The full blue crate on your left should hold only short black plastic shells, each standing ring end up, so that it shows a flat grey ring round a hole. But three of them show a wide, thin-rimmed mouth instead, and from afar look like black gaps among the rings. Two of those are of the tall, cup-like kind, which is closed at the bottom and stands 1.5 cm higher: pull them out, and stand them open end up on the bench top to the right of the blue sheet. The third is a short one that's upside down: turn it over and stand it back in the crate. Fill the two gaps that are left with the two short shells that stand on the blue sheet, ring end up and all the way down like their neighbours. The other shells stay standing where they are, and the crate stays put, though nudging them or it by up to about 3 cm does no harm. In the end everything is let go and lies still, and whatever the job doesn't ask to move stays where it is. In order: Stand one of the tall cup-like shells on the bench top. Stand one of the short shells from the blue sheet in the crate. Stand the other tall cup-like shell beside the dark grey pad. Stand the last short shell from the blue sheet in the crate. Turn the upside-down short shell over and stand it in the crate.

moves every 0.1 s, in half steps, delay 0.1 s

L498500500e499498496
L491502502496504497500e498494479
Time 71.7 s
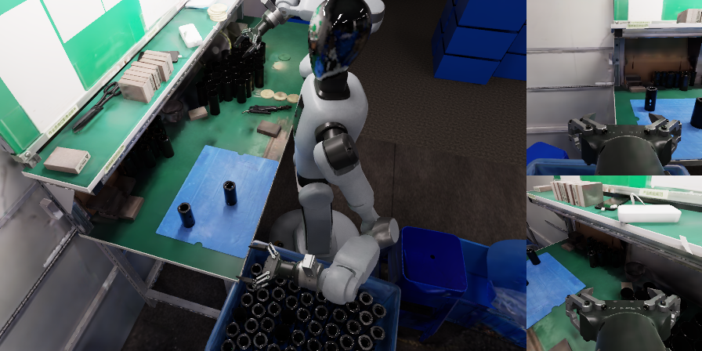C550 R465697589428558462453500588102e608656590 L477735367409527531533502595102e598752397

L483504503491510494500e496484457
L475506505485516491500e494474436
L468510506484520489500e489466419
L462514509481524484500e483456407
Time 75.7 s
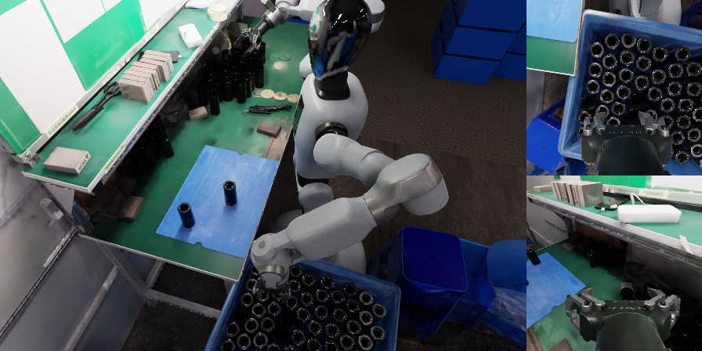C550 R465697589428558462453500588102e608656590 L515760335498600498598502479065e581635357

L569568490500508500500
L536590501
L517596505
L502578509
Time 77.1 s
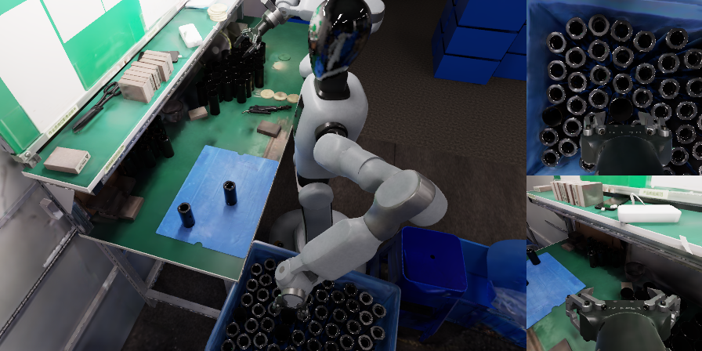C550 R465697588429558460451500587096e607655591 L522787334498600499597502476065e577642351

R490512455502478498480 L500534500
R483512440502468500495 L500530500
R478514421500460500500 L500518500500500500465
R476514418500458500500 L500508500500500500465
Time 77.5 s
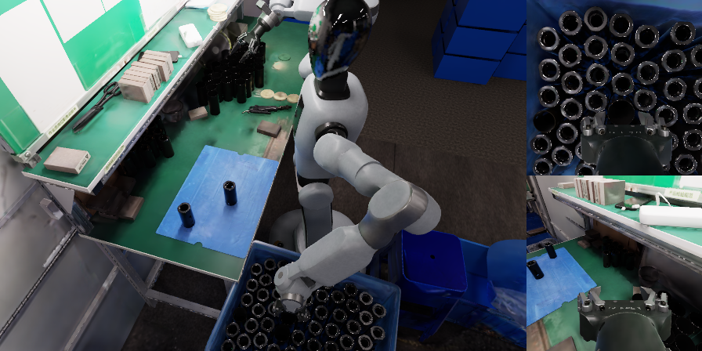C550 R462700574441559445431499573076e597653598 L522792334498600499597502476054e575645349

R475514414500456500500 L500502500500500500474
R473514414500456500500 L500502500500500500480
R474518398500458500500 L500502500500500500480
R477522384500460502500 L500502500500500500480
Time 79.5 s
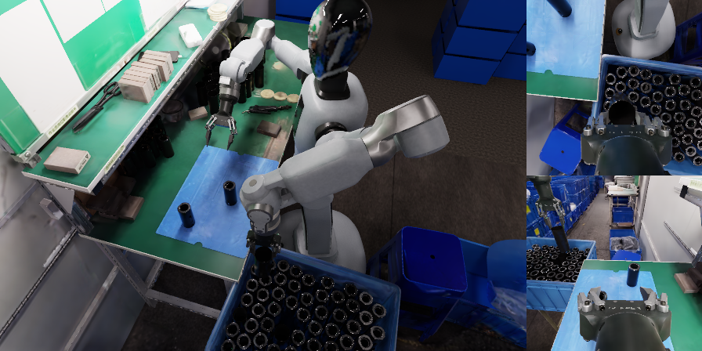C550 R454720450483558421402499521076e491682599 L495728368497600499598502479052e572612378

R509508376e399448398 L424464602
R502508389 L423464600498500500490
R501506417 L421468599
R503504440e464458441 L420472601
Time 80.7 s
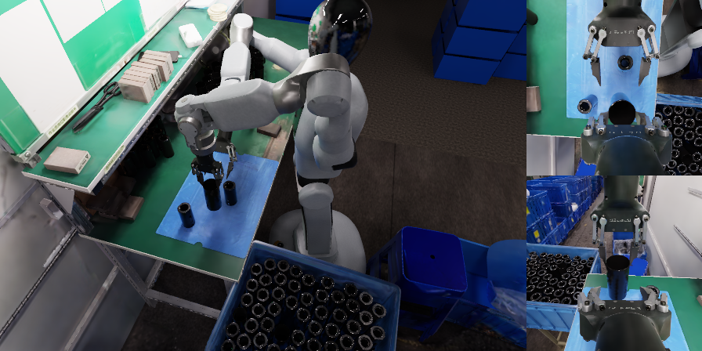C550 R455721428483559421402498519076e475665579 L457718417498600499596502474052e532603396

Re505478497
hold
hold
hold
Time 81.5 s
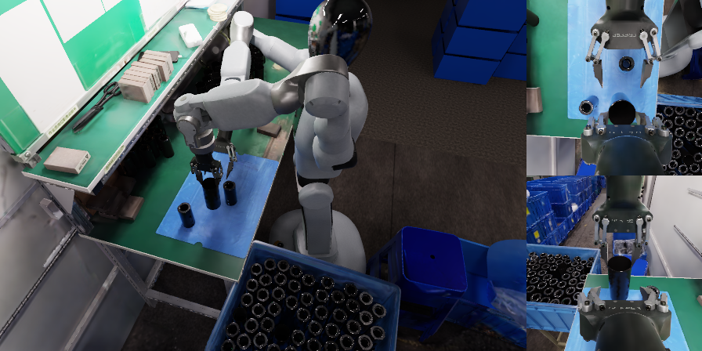C550 R455721427483559421402498520076e475663578 L457718417498600499596502474052e531603395

R498508489
R495514481
R490530464e478490455
R485538450e472490442
R486540455
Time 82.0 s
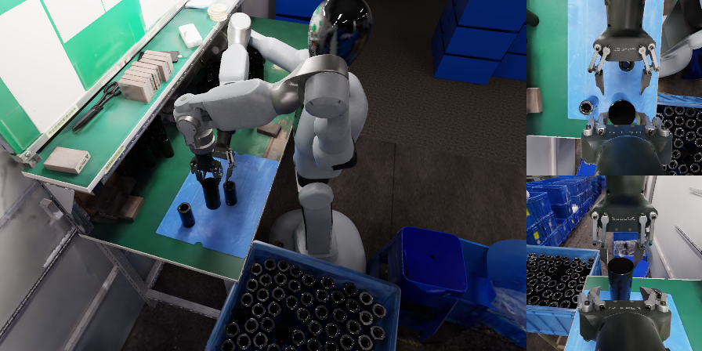C550 R453725420484558420402499519076e472663572 L457718417498600499596502474052e531603395

R487534461
R489526470
R491520474
R492512486502500500460
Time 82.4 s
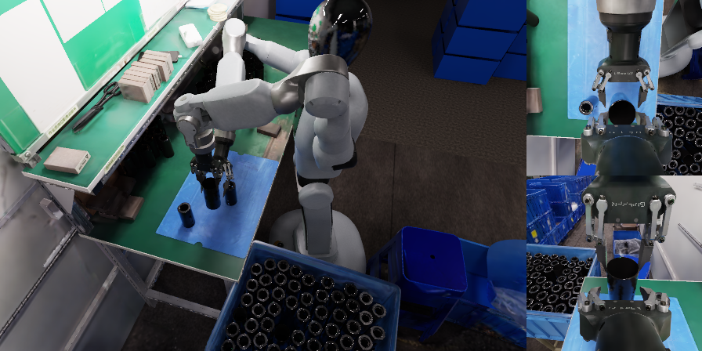C550 R451730414484559421402499519076e468664564 L457718417498600499596502474052e531603395

R497506495502500500460e498494491
R498500500500500500464
R500500500500500500479
R500500500500500500479
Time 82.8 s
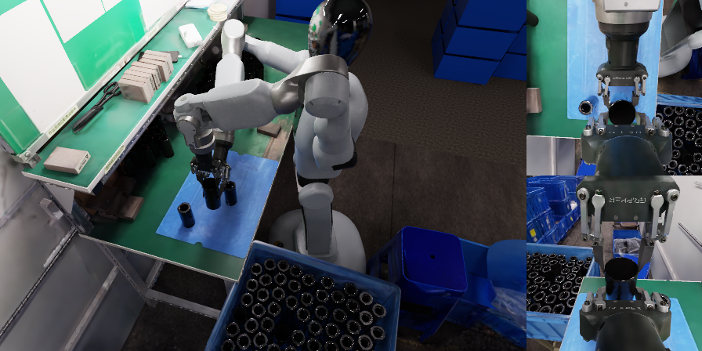C550 R451731413483559421402498519051e467664563 L457718417498600499596502474052e531603395

R500500500500500500479
L500500502500502500518
L500500502500502500517
L500500500500500500515
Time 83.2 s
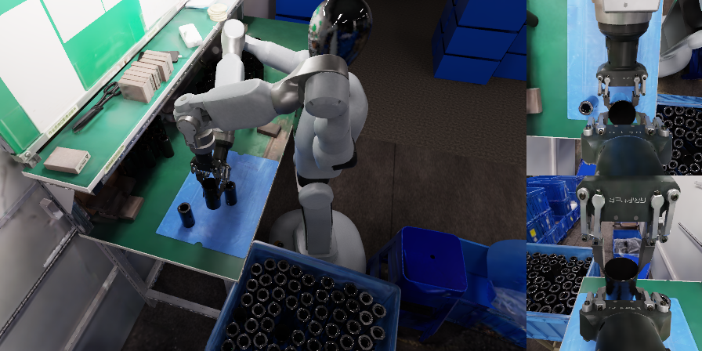C550 R451731413484559421402498519051e467664563 L457718418498600499596502473065e531603395

L500500498498500500505
hold
Le500504490
Le500504488
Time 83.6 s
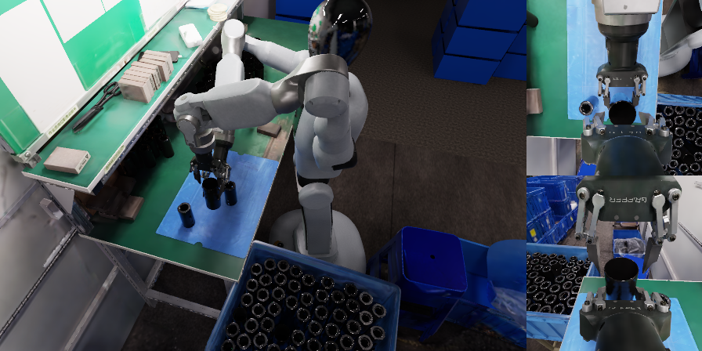C550 R451731413484559421402498519051e468664564 L457718417498600499596501473068e531604395

R499500518
R498500534
R495498572
R496498597
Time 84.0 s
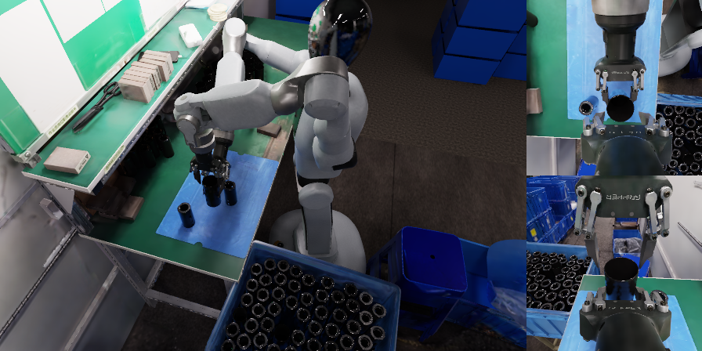C550 R451731420484559421402498519051e471664570 L457718418498600499596501473068e530604395

R492500621 L484506499
R495502627 L467512500
R494502633 L435522500500498502500
R494500631 L410526502500496502500
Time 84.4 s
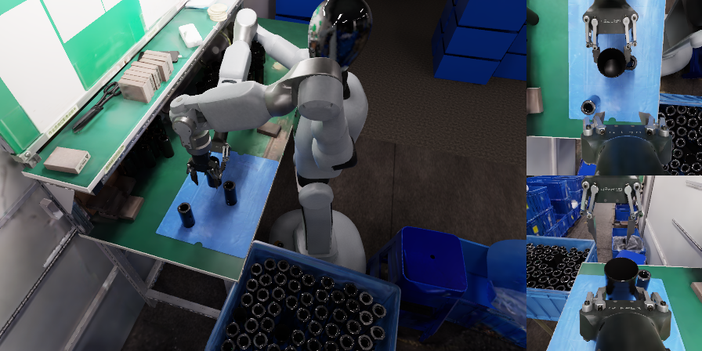C550 R450731444484559421402498518051e485665591 L451721418498600499596501473068e523606396

R494500633 L400544502
R492500633 L396556501502496502500e400554502
R494500631 L425574500e417556489
R496500630 L453584501
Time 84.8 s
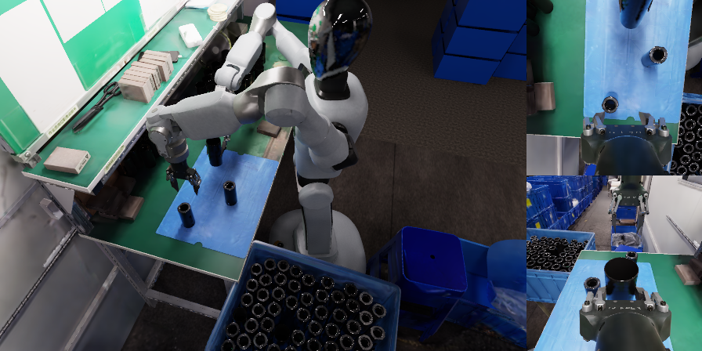C550 R449731473485559421402498518051e509670610 L432735418497600499597502476068e506614397

R502502631 L484570501
R506504631 L496552499
R511504630 L500524500e488516486
R515506629 L502510498e495512483
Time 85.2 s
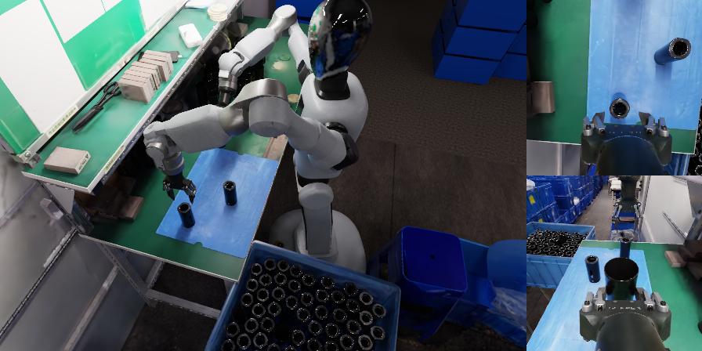C550 R452733499485560421402498517051e533678619 L430743418497600499597502476068e500619396

R521510626
R526512625
R524536612
R520558601
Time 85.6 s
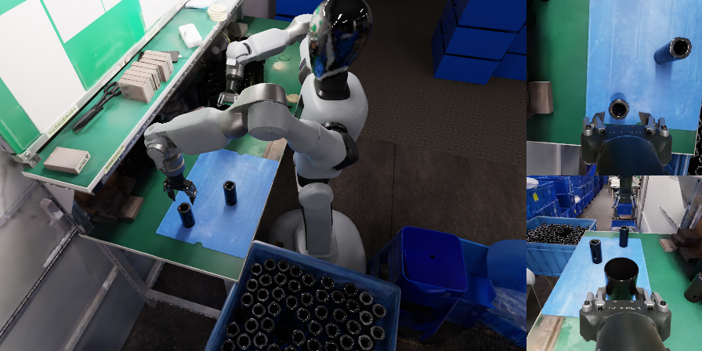C550 R457736519484559421402497518051e550686621 L430743418497600499597502476068e500620395

R518586570
R510598545
R507582520
R504560509
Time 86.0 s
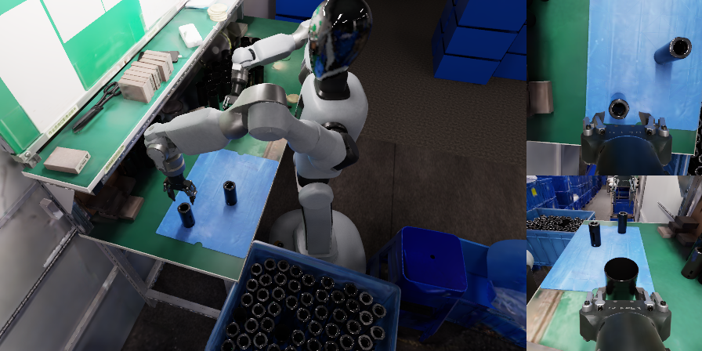C550 R459753530483559421402498519051e557689621 L430743418497600499597502476068e500620394

R502528500
R502512500 Le498506491
Le498506491
hold
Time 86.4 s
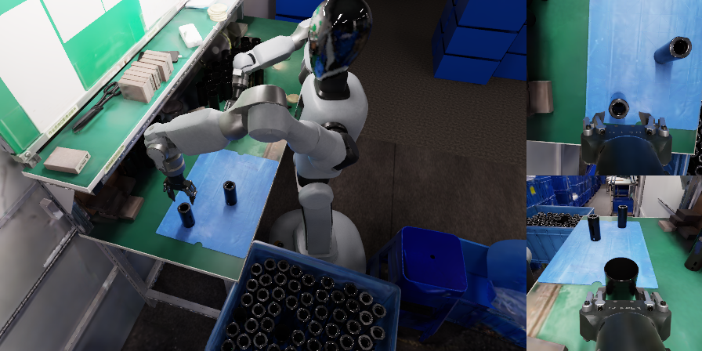C550 R460756529484559421402498519051e556689621 L430743418497600499597502476068e500620394

hold
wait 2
R500512502 L498516500
R500522502 L494530501
R502530500 L496538499
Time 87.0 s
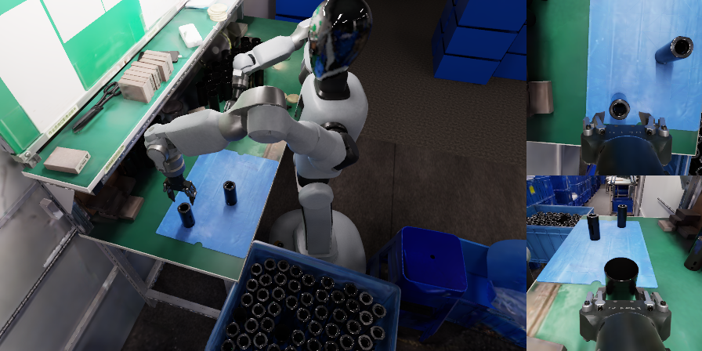C550 R459758530483559421402498519051e556688621 L430746418497600499597502476068e499621394

R502528500 L498536500
R502524500 L500532500
R500520500 L502530498
R500512500500500500525 L500518498498500498463
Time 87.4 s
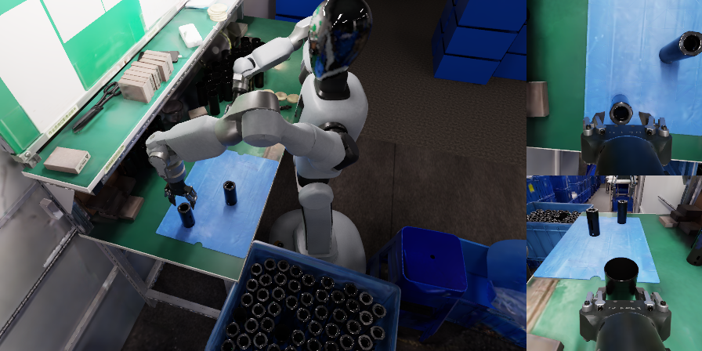C550 R459763530483559421402498519052e554687621 L429753418498600499597502476063e496624394

R502504500500500500525 L502508498498500498463
R500500502500500500521 L500500500500500500472e499504492
R500500500500500500507 L500500500500500500485e502504490
L502502500500498500485
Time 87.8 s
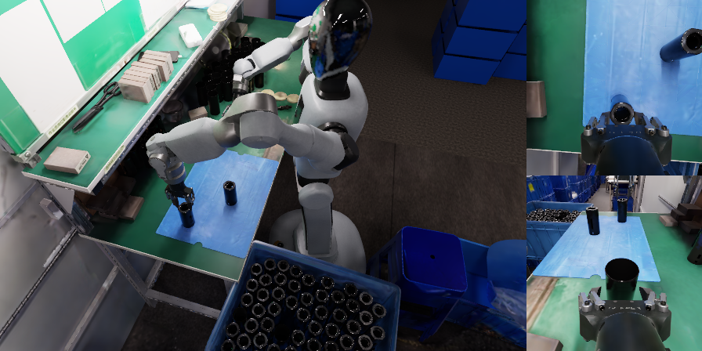C550 R459763530483559421402498519075e554687621 L429753418498600499597502476046e495625393

L500502500500500500485
hold
R502482500 L500482500
R502464500 L500464500
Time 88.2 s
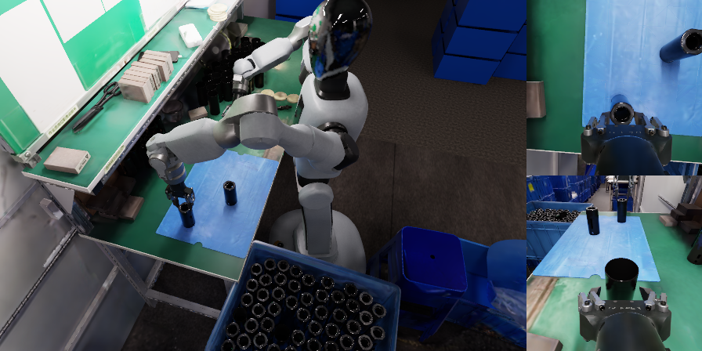C550 R460762530484559421402499519075e555688621 L430752418499600498597501476046e497623392

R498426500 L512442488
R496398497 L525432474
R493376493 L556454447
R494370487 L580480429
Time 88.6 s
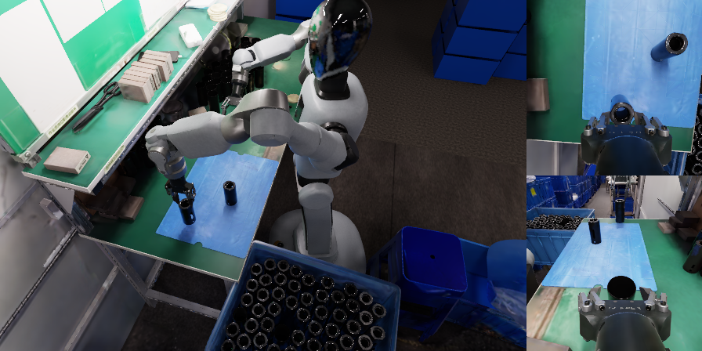C550 R460745530484560421402500519075e557689621 L435741412497600498597502476045e505620387

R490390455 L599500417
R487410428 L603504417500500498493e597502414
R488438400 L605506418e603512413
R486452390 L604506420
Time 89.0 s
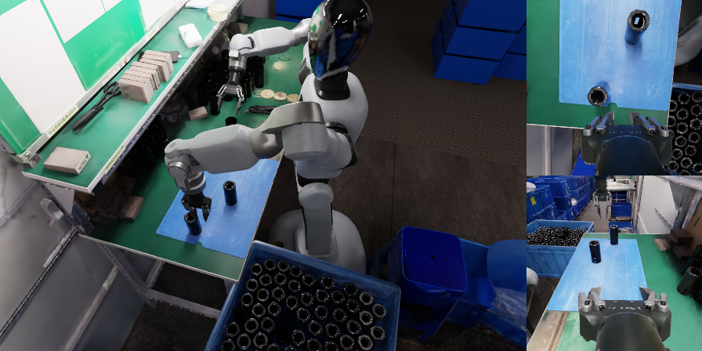C550 R456726514482559421402499521075e553688621 L456741392498600498597502476031e522618375

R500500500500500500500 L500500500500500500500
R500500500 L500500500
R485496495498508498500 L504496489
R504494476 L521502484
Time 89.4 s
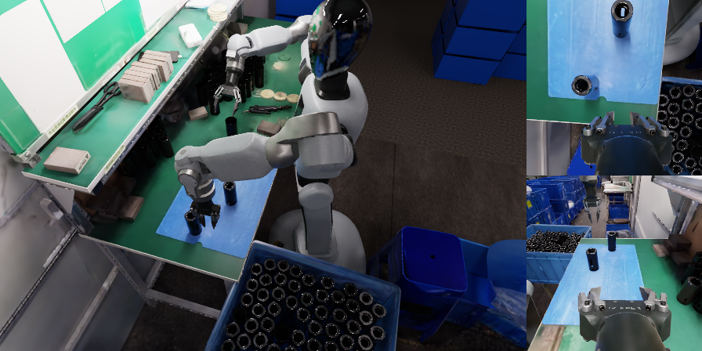C550 R455725512482559421402499521075e549686621 L458742390498600498597502477031e528619370

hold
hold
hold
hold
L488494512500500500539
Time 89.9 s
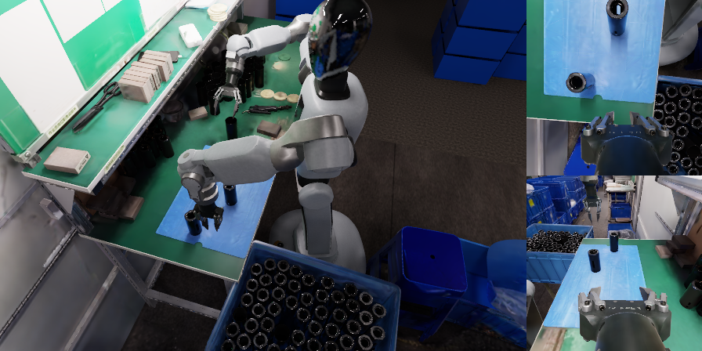C550 R456725512482559421402499521075e547685621 L459742390498600498597502476031e528619370

L475488524500500500539
L449474544500500500530
L432466561500500500511
L421466567
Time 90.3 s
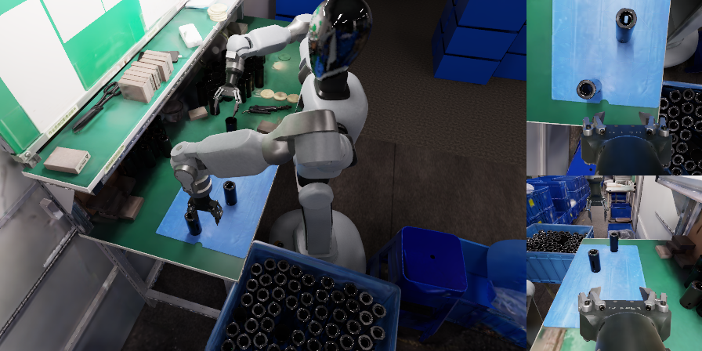C550 R456725512482559421402499521075e547685621 L451737398498600499597501476070e522618375

L423470565
L440504548
L455536532502500500500e448522517
L481552515e461526501
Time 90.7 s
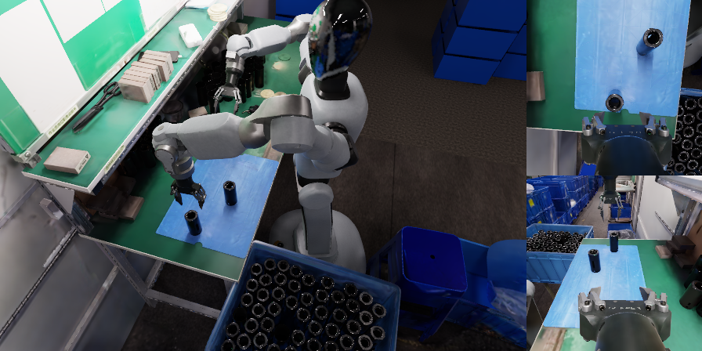C550 R456725512482559421402499521075e547685621 L439737409498600499597502476070e511619382

L491546506
L498526502
L502510500
hold
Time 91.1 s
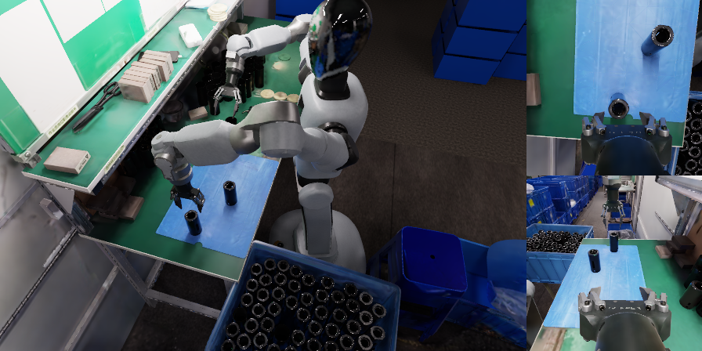C550 R456725512482559421402499521075e547685621 L438743410498600499597501476070e506622382

hold
L498516502
L496532501
L500540502
L500538502
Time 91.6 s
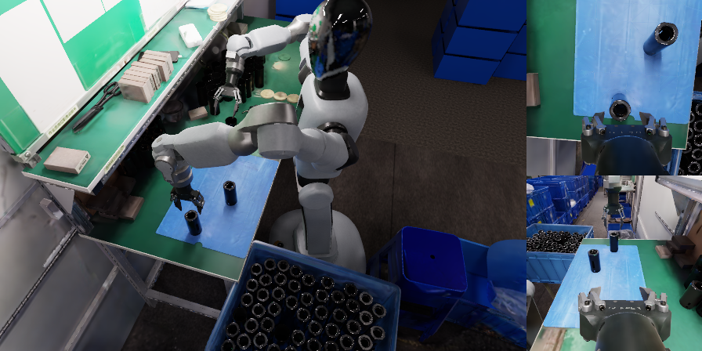C550 R456725512482559421402499521075e547685621 L437749410498600500597502476070e504623382

L500534500
L502532498
L502518498498498500460
L502508498498498500460
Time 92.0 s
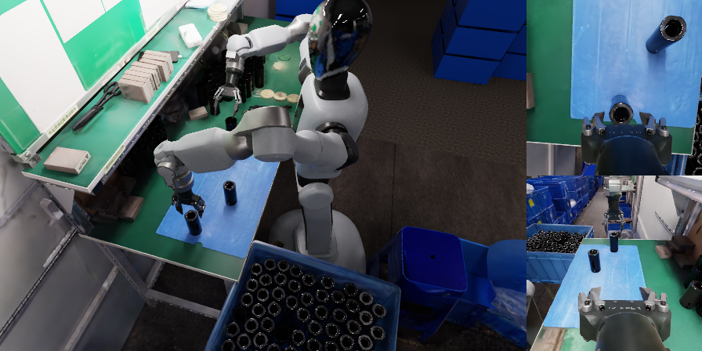C550 R456725512482559421402499521075e547685621 L437753410498600499597502476061e502625382

L500502502500500500470
L500502502500500500486
L500502502500500500486
L500502502500500500486
L502482500
L502464500
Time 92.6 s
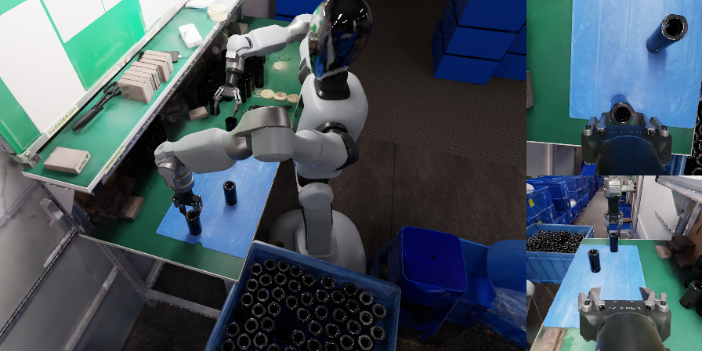C550 R456725512482559421402499521075e546685621 L438752410498600499597501477046e504624382

R497494481 L515442486
R496488465 L525432472
R497480426500496500500 L557454445
R496476402 L581482427e595500426
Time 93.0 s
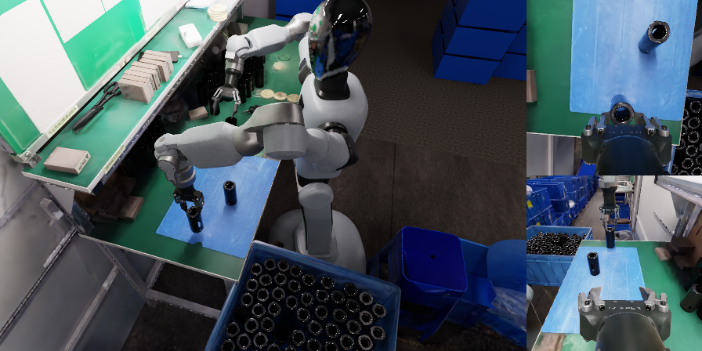C550 R454722505481558421403499522075e540681621 L442741404497600499597503476046e514622377

R502480380502494500500 L603502417e605514416
R504486370502494500500 L604504420
R509496365502494500500 L605504418
R511504364 L605504418
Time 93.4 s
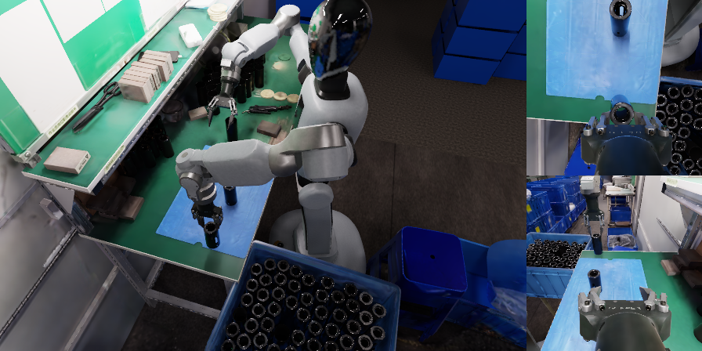C550 R452718480482558421402498522075e520671615 L462742386498600498597502477046e535623364

R513508364 L604504420
R513510364 L602504419
R513508364 L601504417
R509508365e388450390 L601504417
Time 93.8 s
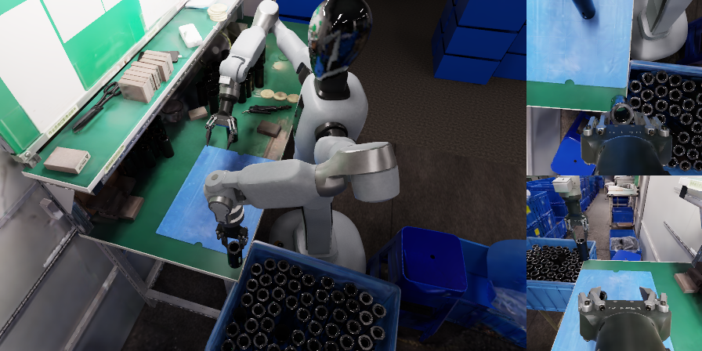C550 R454719450482558421402499521075e494661598 L485743366498600499597502476046e561627359

R507508373e403454388 L601504417
R505510385 L599504415
R504506413 L600504413
R503502438 L600502413
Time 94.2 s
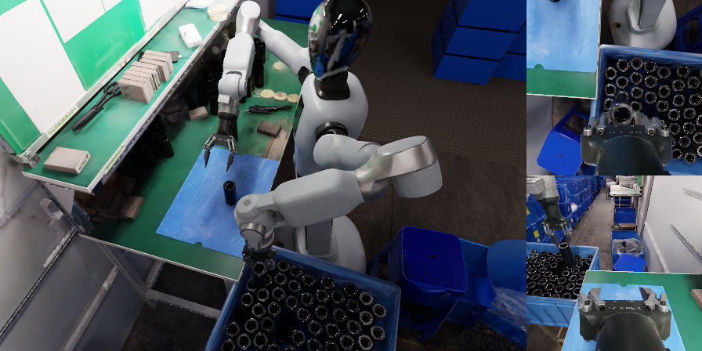C550 R455720430483559421402498520075e480656582 L505744349498600499597501475046e579627363

R498502469 L593518415
R498502487 L588532421
Re503486494 L563562447
Re503484494 L539582463
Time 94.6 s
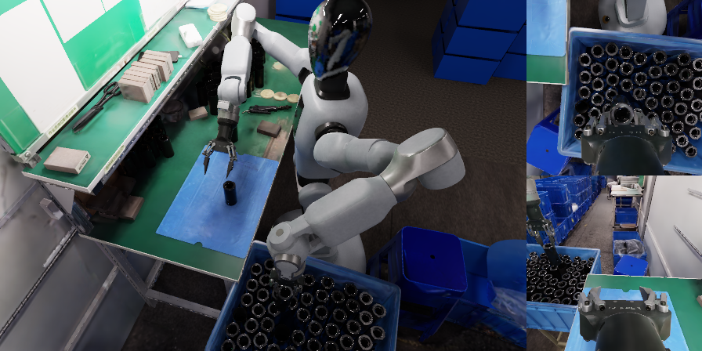C550 R455720428483558421402498520075e477655577 L520753335498600498597501476046e588629365

L518576489
L509554498e498528475
L500526500e503520486
L497510504
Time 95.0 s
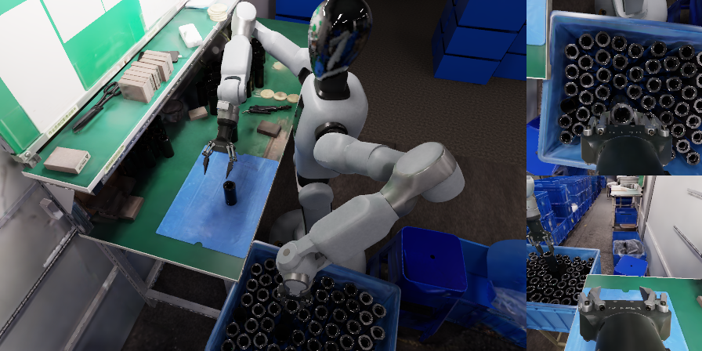C550 R455720427483559421402498519075e477654577 L522762334498600499597501477046e588632362

hold
hold
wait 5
L500514502500496500490
L501528506500492500490
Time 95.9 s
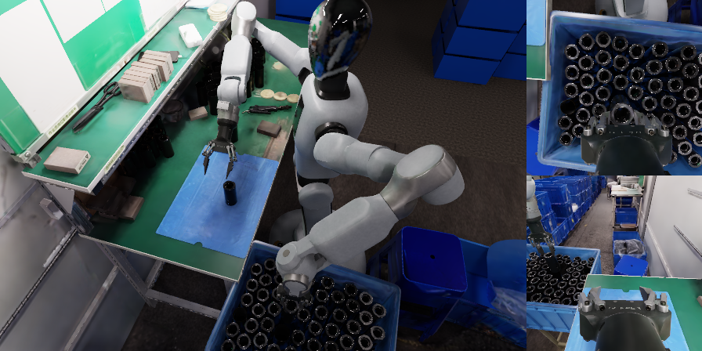C550 R455721427483559421402498519075e477653577 L522763334498600498597502478046e587634361

L502536509
L503538505
L502538502
L504536503
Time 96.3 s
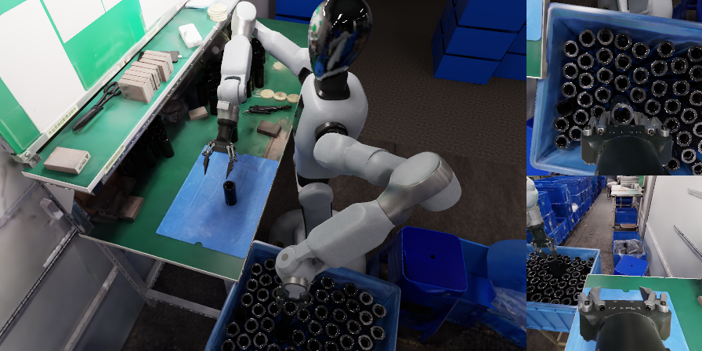C550 R455721427483559421402498519075e477653577 L522770335498600499598502480046e585637358

L502548500
L502562500
L504578501
L504586499
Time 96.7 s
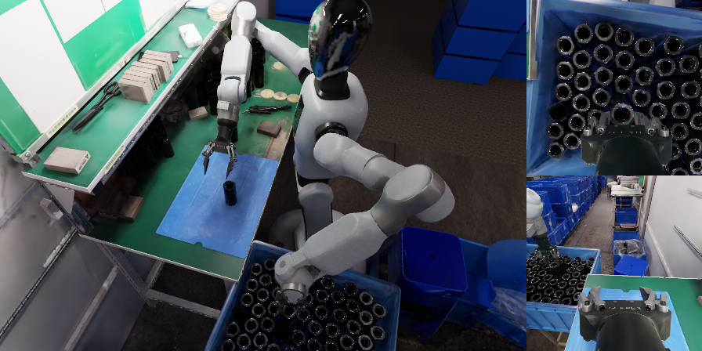C550 R455721427483559421402498519075e477653577 L521784335497600499598502480046e580642352

L506574499
L506556499e469518480
L505538497e476508487
L504528499
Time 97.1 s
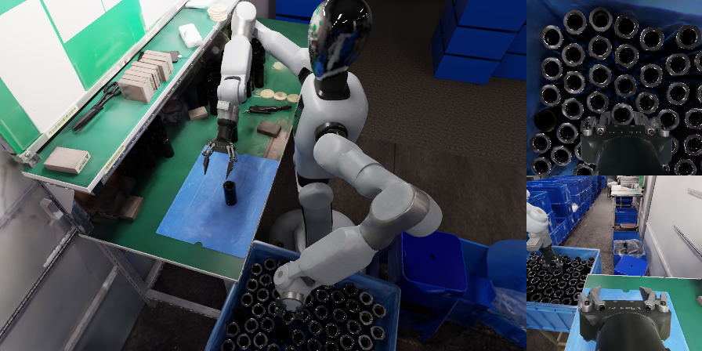C550 R455721427483559421402498519075e477653577 L522794335498600499598502480046e576647348

L504514499500500500514
L504506499500500500508
L504502499500500500505
hold
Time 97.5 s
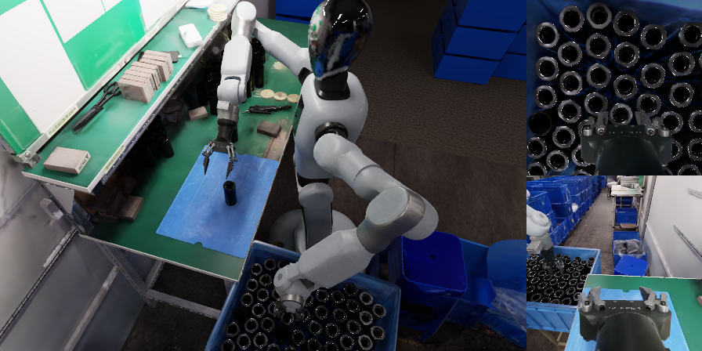C550 R455721427483559421402498519075e477653577 L521796335497600499598502480053e574648347

L504500499
hold
hold
hold
hold
